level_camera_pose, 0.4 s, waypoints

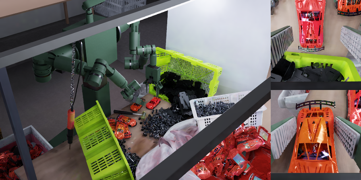R 27 1265 1700, 27 67 69, 89 10 -44, 58. L 120 1203 1716, 2 100 1, -83 1 56, 70. Camera 1292, 0 56 83, 100 0 0
R507816675527567569589510456058 L530801679502600501417501556070

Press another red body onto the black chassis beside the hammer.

R506817675527567569589510456072 L530801679502600501417501556072
